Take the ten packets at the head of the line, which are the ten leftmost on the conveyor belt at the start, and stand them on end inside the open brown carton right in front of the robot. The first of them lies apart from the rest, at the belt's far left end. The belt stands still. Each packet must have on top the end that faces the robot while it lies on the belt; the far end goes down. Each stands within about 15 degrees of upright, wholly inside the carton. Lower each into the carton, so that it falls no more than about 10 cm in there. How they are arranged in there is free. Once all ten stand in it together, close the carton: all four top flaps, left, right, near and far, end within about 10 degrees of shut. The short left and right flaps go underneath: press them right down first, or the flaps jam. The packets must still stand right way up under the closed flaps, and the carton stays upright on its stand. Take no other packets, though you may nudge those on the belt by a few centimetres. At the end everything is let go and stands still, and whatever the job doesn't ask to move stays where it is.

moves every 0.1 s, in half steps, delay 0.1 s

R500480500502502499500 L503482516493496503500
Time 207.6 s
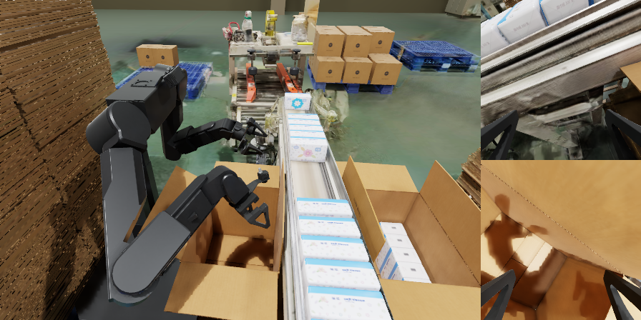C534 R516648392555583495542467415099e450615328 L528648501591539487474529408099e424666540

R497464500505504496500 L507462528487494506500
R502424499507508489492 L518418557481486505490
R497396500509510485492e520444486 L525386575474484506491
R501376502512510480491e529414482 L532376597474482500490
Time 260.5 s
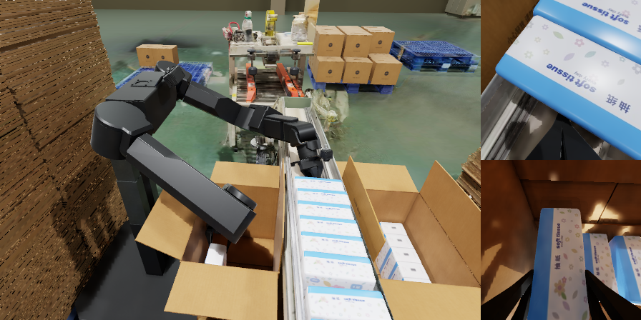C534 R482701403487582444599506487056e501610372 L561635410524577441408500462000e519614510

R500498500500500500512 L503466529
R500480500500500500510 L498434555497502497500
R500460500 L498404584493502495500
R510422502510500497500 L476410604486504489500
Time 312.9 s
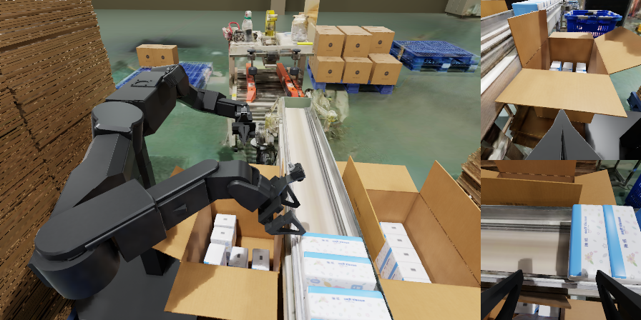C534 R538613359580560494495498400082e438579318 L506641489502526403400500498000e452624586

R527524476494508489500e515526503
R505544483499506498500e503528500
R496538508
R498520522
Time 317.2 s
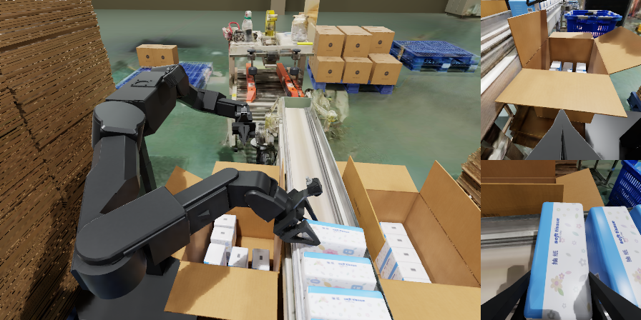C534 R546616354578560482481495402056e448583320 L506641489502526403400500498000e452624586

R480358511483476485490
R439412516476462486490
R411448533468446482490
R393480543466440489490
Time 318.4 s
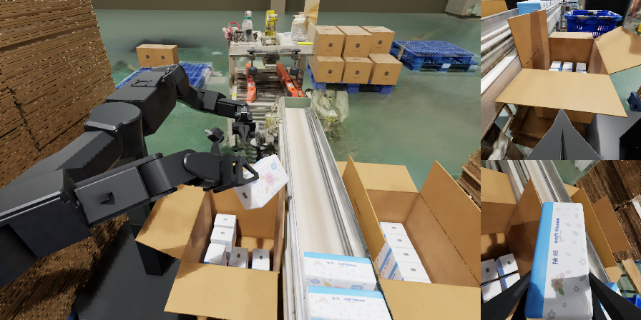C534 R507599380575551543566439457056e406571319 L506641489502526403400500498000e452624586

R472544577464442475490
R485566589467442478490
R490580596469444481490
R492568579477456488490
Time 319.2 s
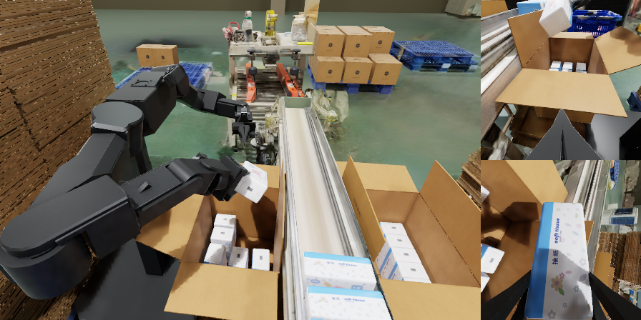C534 R504619403555556562551419528056e428575317 L506641489502526403400500498000e452624586

R494496505
R494496505
R494496505
R497498503
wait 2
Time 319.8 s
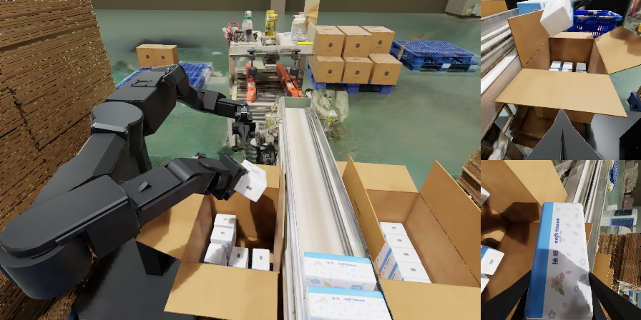C534 R503618404555555562551418528056e428575317 L506641489502526403400500498000e452624586

hold
R505520509489494496490
R508540517477488493490
R510574538462478492490
R513598548450472489490
R511612558447468491490
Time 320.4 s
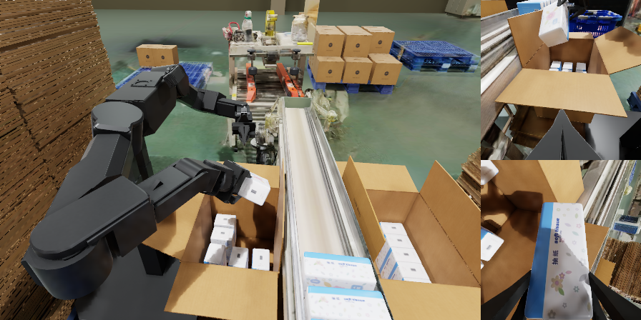C534 R507628406555565553541424550056e440579319 L506641489502526403400500498000e452624586

R512612560444466491490
R514614556444468491490
R520616553443470490490
R527622540445482496490
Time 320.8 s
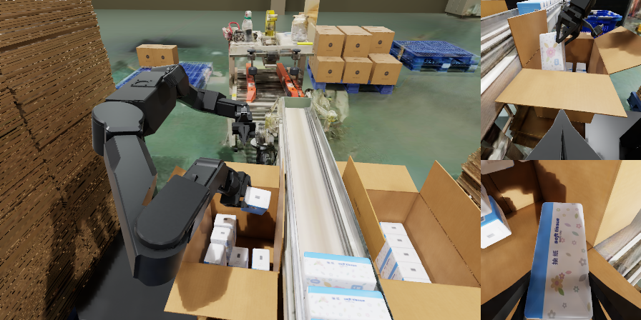C534 R509650416552578534519451585056e470588331 L506641489502526403400500498000e452624586

R530622535449488500490
R535616528458498503490
R537612527467502504490
R533606525477504503490
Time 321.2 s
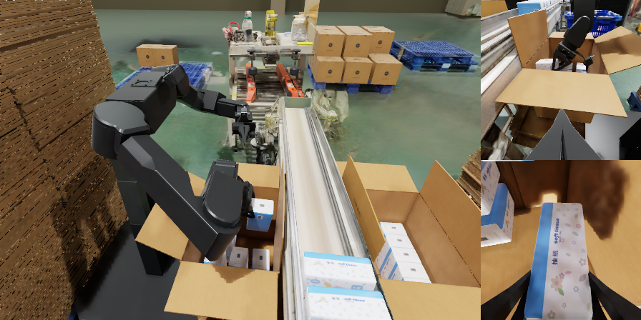C534 R514672424552585512510480598056e492600352 L506641489502526403400500498000e452624586

R530598522483504501490
R523582510488506502490
R518572501493504501490
R515554496
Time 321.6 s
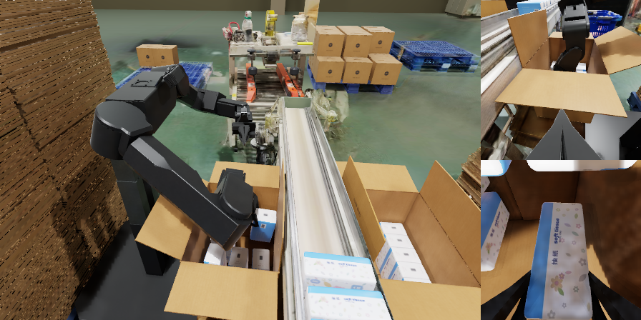C534 R518689429550586504511489599056e498609365 L506641489502526403400500498000e452624586

R509542492494504499490
R512522496
R510512497
R510504497
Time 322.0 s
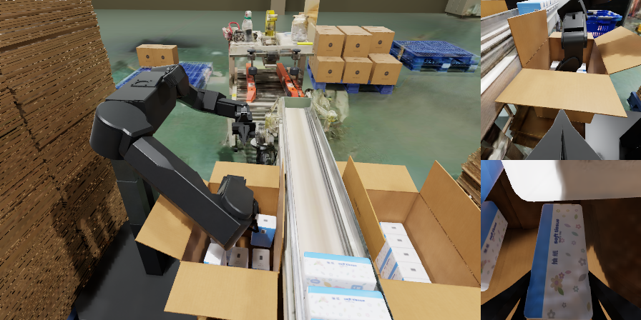C534 R518695428550587502512490599056e498612367 L506641489502526403400500498000e452624586

R510504497
R510504497
R510504497
R510504497
R509502495
R509500495
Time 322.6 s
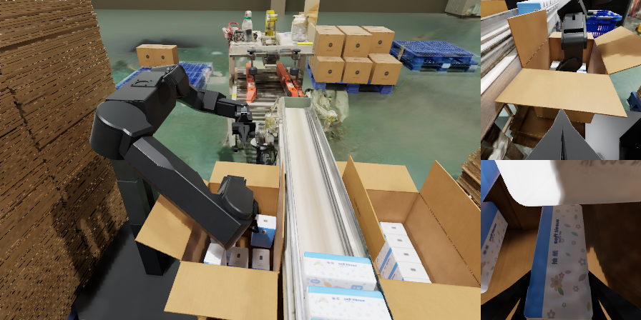C534 R519695428550587502512491599056e498612367 L506641489502526403400500498000e452624586

R509498495
R507500497
R506500495
R506500495
R506500495
R505502496
R505500496
R505500496
R502500496
R502500496
R502500496
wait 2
R500500497500500500514
R502498499500500500511
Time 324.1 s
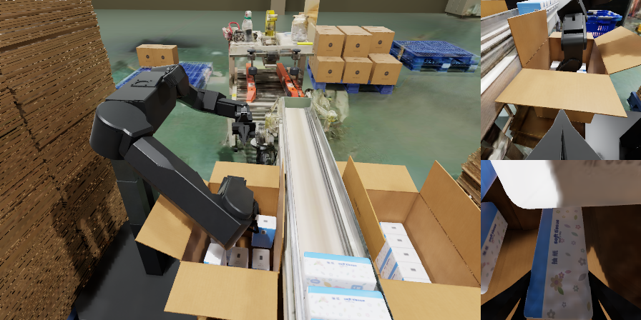C534 R519696428550587502512491599056e498612368 L506641489502526403400500498000e452624586

R502478499500500500510
R491458505
R492418499511496501500
R486388496520496502500
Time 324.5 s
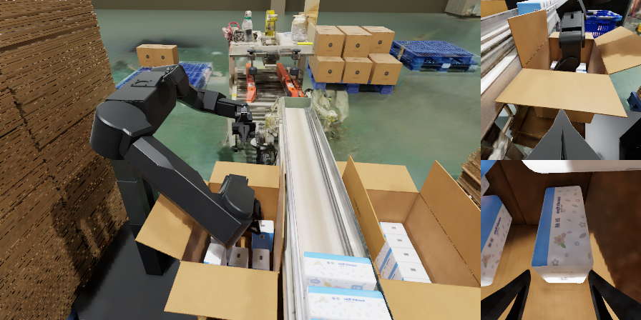C534 R520694427550586498514493599065e499611367 L506641489502526403400500498000e452624586

R476368473537498504500
R465364466555498504500
R459366436561514505505
R458374429560528508505
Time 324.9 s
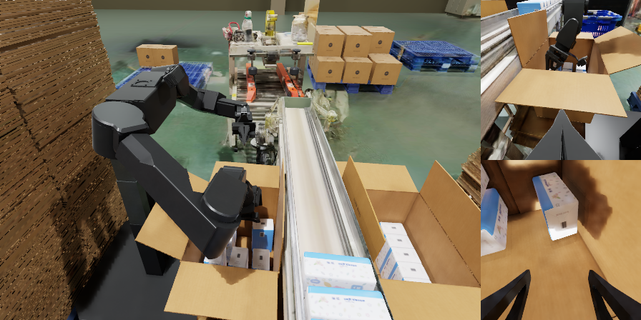C534 R518669420548585523518465592066e487593346 L506641489502526403400500498000e452624586

R461382436562536509505
R470386437559542509500
R477390434556544509505
R480392434555544507500
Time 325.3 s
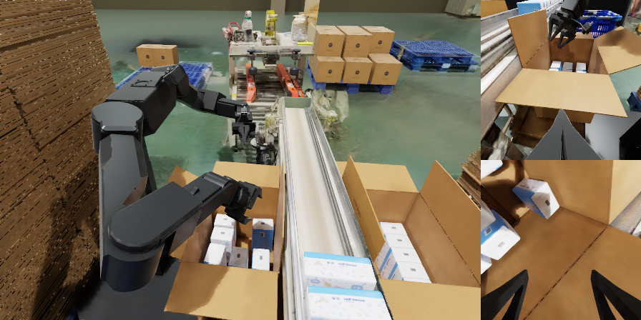C534 R514648405552574543547434559071e455582323 L506641489502526403400500498000e452624586

R478394435555546507505
R478398435553546509500
R484406436550546508500
R493414434549548507500
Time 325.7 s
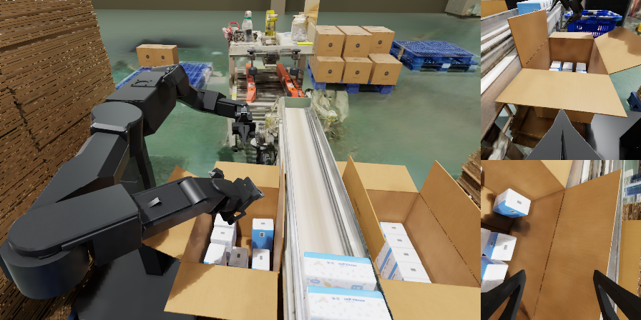C534 R511629390563560549566425507076e428575317 L506641489502526403400500498000e452624586

R500430430546552506506
R508442424545556508506
R515456423543556509500
R519462425542556507500
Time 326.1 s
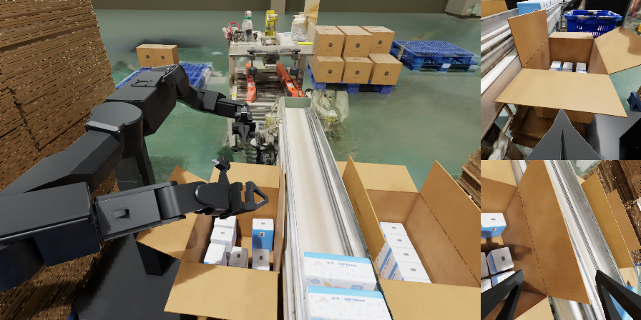C534 R513616375577549540563437455081e412571318 L506641489502526403400500498000e452624586

R525474426540558509500
R528486426537556511500
R530492429537556511500
R534492431539558510500
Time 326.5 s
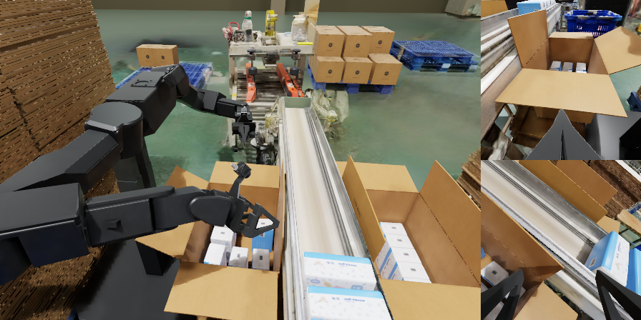C534 R519612357587547516537461415081e409571318 L506641489502526403400500498000e452624586

R536492443539554510500
R539488450536550510500
R535484461527538504500
R530484473520528502500
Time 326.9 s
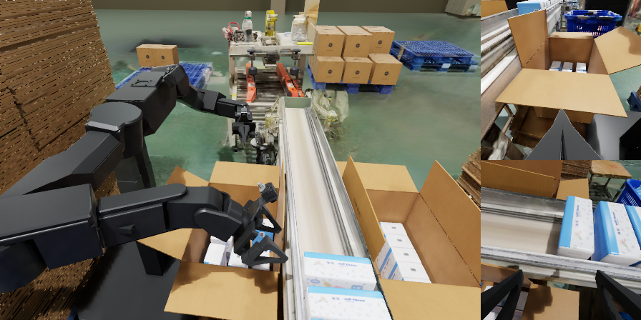C534 R524613342584554494501486401081e414572318 L506641489502526403400500498000e452624586

R513490494513514500500
R509488511
R504492517
R501492517
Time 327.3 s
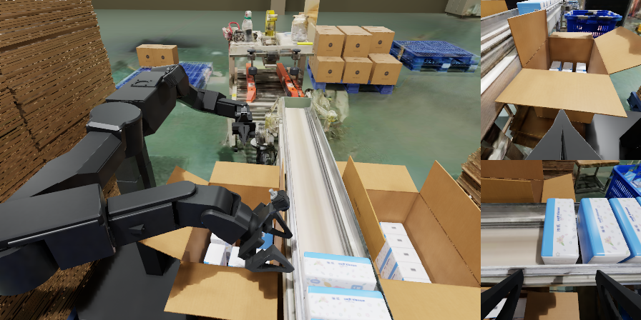C534 R527612336582556486487494401081e418572317 L506641489502526403400500498000e452624586

R502492519
R501492517
R503494516
R502496512
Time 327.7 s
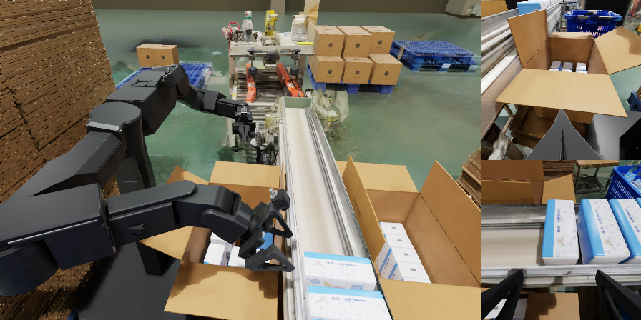C534 R527611336582556486487495401081e418572317 L506641489502526403400500498000e452624586

R500498510
R499498508
R499500506
hold
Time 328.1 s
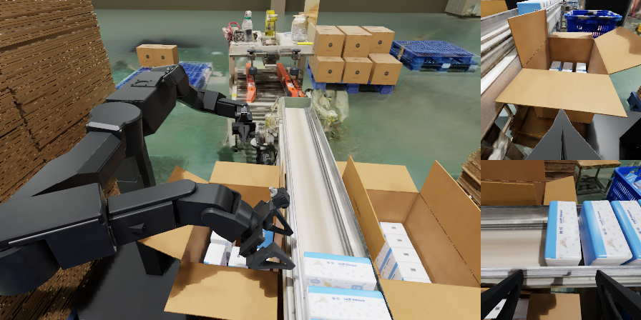C534 R528611337582555487488495401081e418572317 L506641489502526403400500498000e452624586

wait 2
R529516492
R557530482500502500500
R560546475500504503500
R539554469499506506500
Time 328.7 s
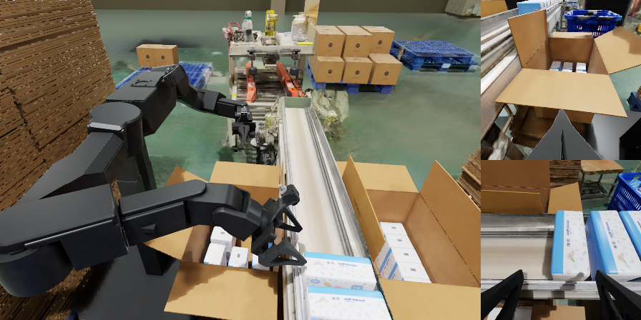C534 R535611339585552489490496401081e424573317 L506641489502526403400500498000e452624586

R525560470499506508500
R527554473498506507500
R529546482499504506491
R525544480499504506491
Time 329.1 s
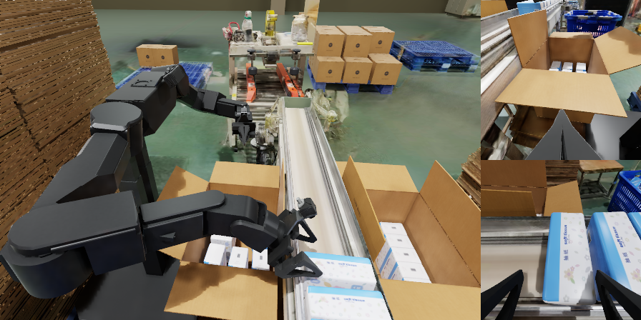C534 R542617337584553489489496401079e431575317 L506641489502526403400500498000e452624586

R512536477499504506495
R502532480498504507500
R496524483497504505492
R496524485499504506492
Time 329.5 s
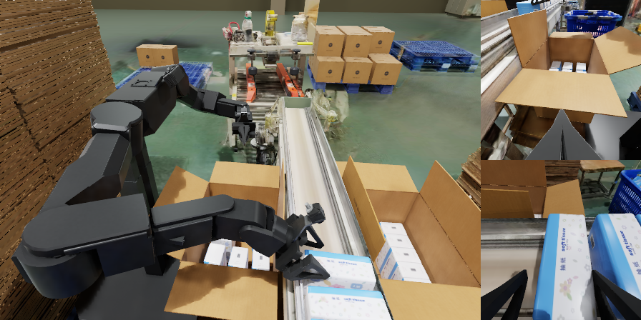C534 R545619336584553489489496401072e435576318 L506641489502526403400500498000e452624586

R494524487499504506460
R494522487498502504460
R497496490498502504460
R497472487499504506460
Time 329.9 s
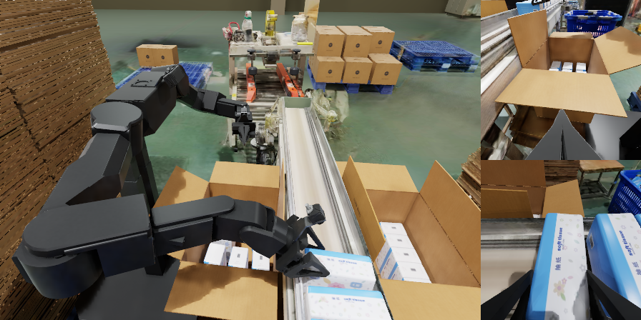C534 R545619336584553488489495401057e435576318 L506641489502526403400500498000e452624586

R502422490501502502460
R507380492
R496348501492490486490
R480346511485478481490
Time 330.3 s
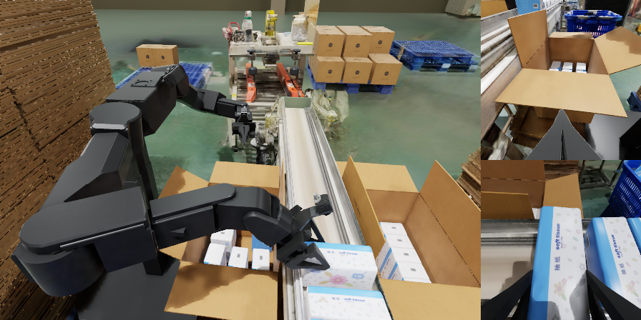C534 R545610336580559489491494401056e433574318 L506641489502526403400500498000e452624586

R438404525476462483490
R409448543468446482490
R389480554466442486490
R395482554466442486490
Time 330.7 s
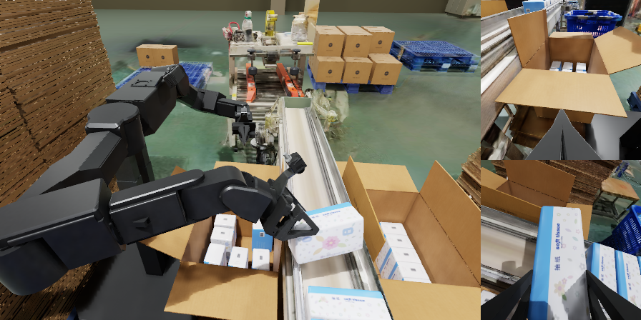C534 R533596343585552506522475406056e418572317 L506641489502526403400500498000e452624586

R397484557466440486490
R402478556466440484490
R411482559465444482490
R422488566464444478490
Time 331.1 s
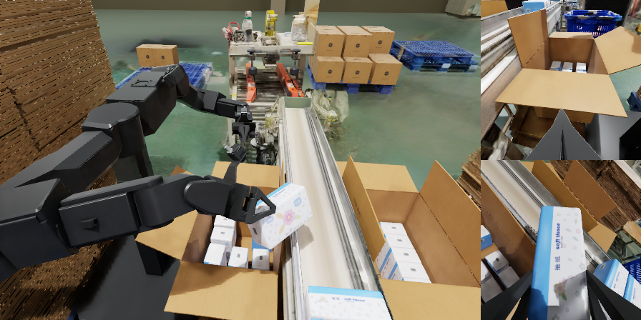C534 R513597355580551532558452434056e402571320 L506641489502526403400500498000e452624586

R436506583465440479490
R444516589464440478490
R462534600464442475490
R474550614464440475490
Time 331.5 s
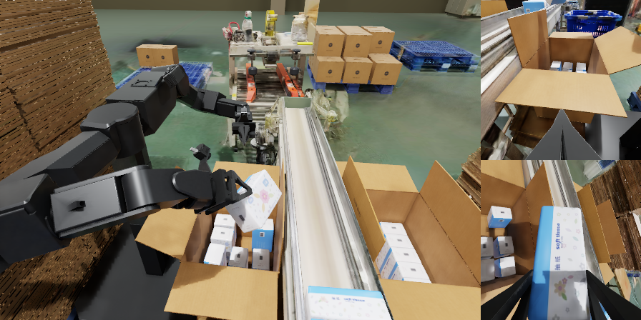C534 R502602368570552549567430477056e399572320 L506641489502526403400500498000e452624586

R485566625468442480490
R496568626474444480490
R492562599480456488490
R489546573487470493490
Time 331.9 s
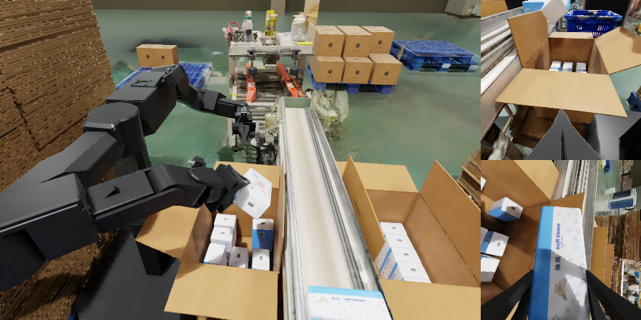C534 R503614388560554559555419519056e411571318 L506641489502526403400500498000e452624586

R490516539493484495490
R489504519500492500490
R493494511
R493494508
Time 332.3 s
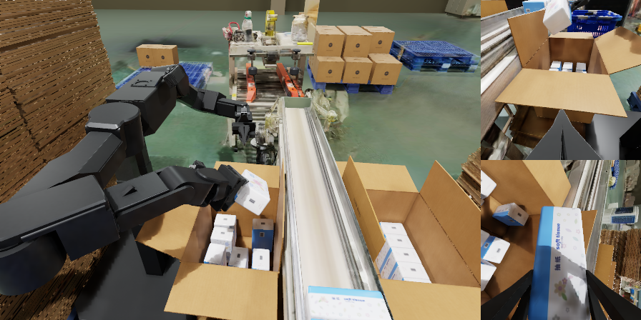C534 R503619394555556562551419527056e419572317 L506641489502526403400500498000e452624586

R493496508
R493494508
R495496507
R497496503
hold
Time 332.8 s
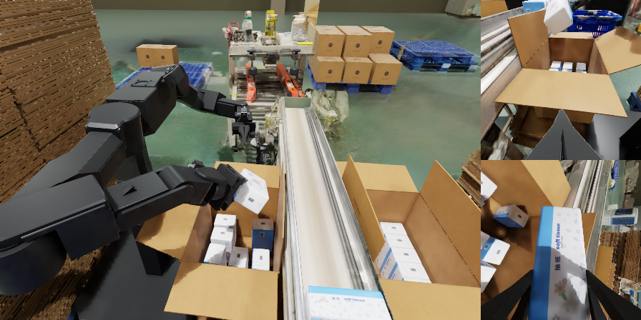C534 R502619395555556562551419528056e419572317 L506641489502526403400500498000e452624586

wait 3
R502518509488494494490
R505540516475488492490
R505574537461478493490
R503598549448470490490
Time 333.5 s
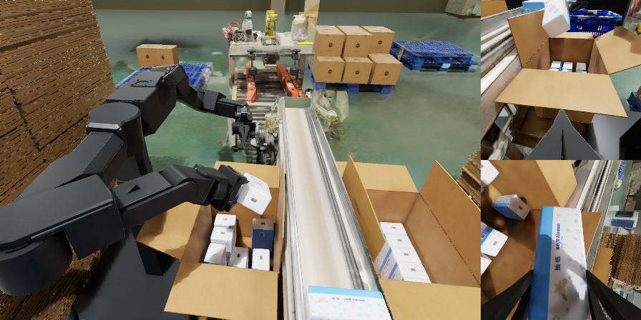C534 R504623395556560557544420541056e425573318 L506641489502526403400500498000e452624586

R499606560444466491490
R498608558442466488490
R499608560442464488490
R498614558440466492490
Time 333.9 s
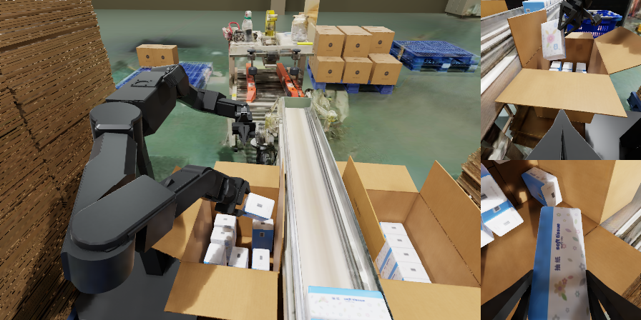C534 R507644403555575536524444580056e453579323 L506641489502526403400500498000e452624586

R505618547441472494490
R513626538443478497490
R527628517451492503490
R534624511461500506490
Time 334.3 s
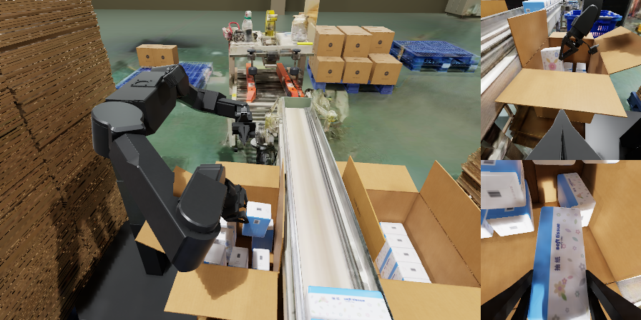C534 R508666412555583513505481598056e483591341 L506641489502526403400500498000e452624586

R536612507473504501490
R529608510480504501490
R518592501488504502490
R516580497493504501490
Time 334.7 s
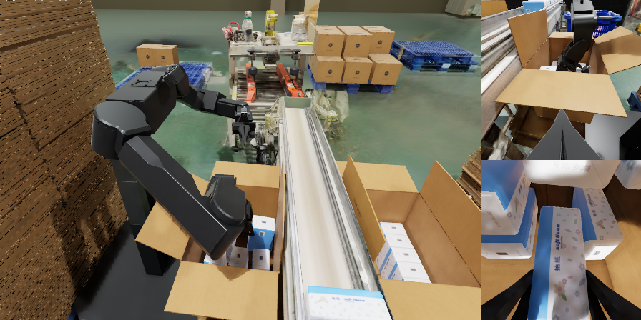C534 R513686416553585500505497600056e494604355 L506641489502526403400500498000e452624586

R514558486493504501490
R510546490494502499490
R511524491
R508512491
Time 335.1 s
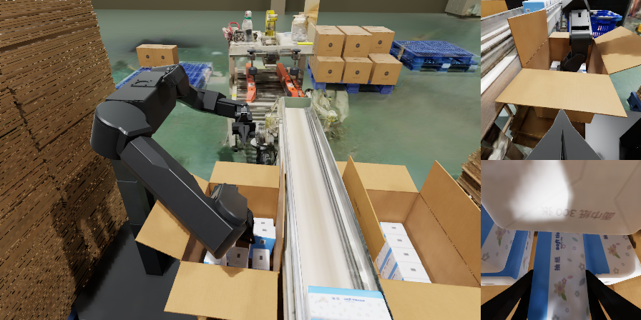C534 R514695415552585499505498600056e495608359 L506641489502526403400500498000e452624586

R508506494
R508506494
R508506494
R508506494
R508504494
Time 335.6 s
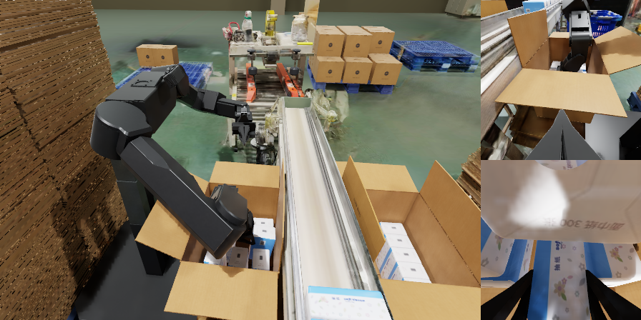C534 R514696415552585498506499600056e495609360 L506641489502526403400500498000e452624586

R509502495
R507502497
R507500497
R507500497
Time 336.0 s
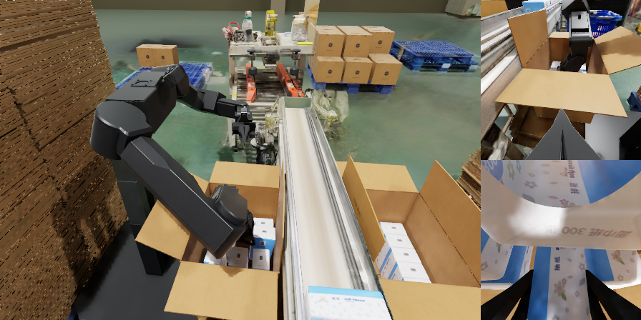C534 R514697415552585498506499600056e495609360 L506641489502526403400500498000e452624586

R506498498
R505498496
R505500496
R503500497
R502500496
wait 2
R500498497500500500514
R502498499500500500512
R500480500500500500510
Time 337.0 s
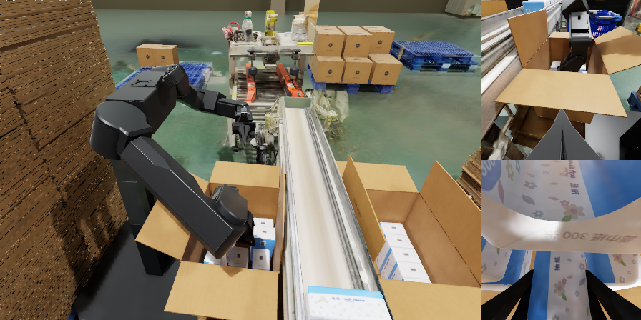C534 R514697415552585497506499600056e495609360 L506641489502526403400500498000e452624586

R492458506
R492420509510498502500
R489390509517496502500
R478366495541498503500
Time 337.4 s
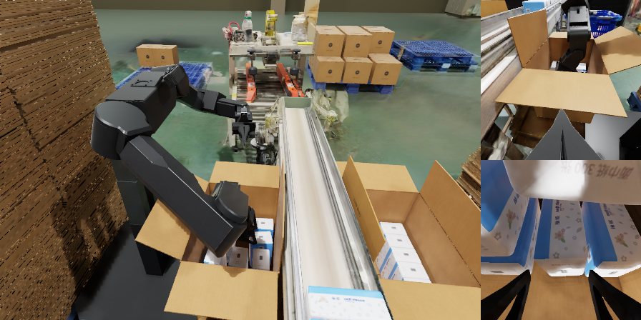C534 R516689413553585497508499600065e493603356 L506641489502526403400500498000e452624586

R463360489560500508500
R452366459562516507500
R448384457563530508500e337446374
R441404462563536514500
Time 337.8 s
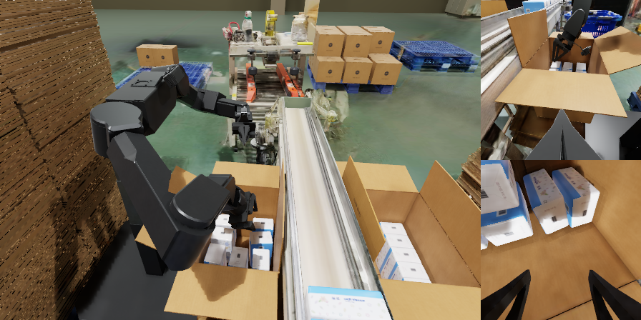C534 R513664408551582525518461591065e475584335 L506641489502526403400500498000e452624586

R447412460558540512500
R447420460557542513500
R449422462557542513500
R449424459556542512500
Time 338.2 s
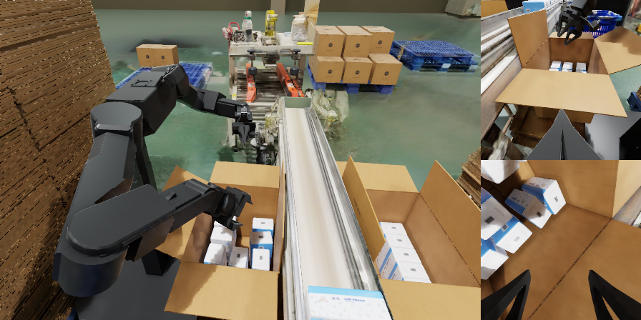C534 R506649399555573541543434561065e447578320 L506641489502526403400500498000e452624586

R447426460554542513500
R443434458554544513500
R446438459554542510500
R434456453554542513460
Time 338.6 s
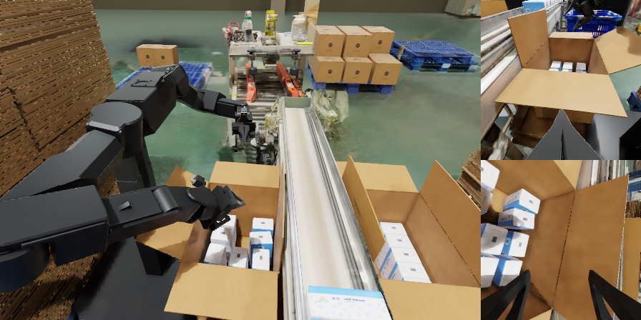C534 R498633387566557548563423505065e414572318 L506641489502526403400500498000e452624586

R430470448555544514460
R415496443555544517460
R410510439554544516469
R404534429555548517485
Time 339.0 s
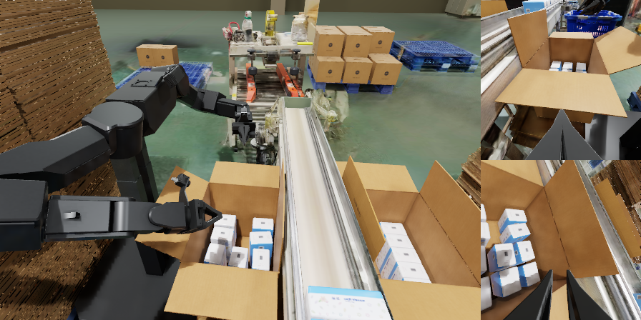C534 R489626375577544546563432461015e391566323 L506641489502526403400500498000e452624586

R403548421552548517500e439458542
R401562413550548521500e462460533
R400564414548546521500
R406558412545546515500
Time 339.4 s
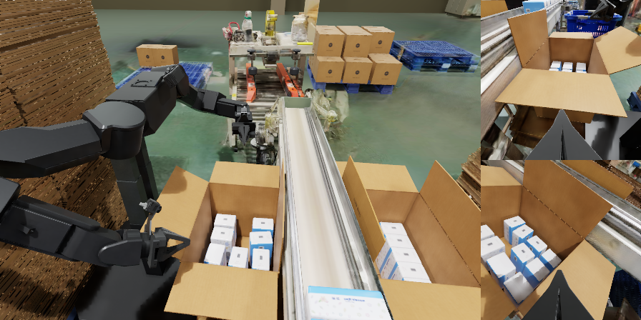C534 R469634358588534534545466417000e377559332 L506641489502526403400500498000e452624586

R405558414544544516500
R424548431534534514500e515484496
R439536447524526511500e525484490
R466524481515512509500
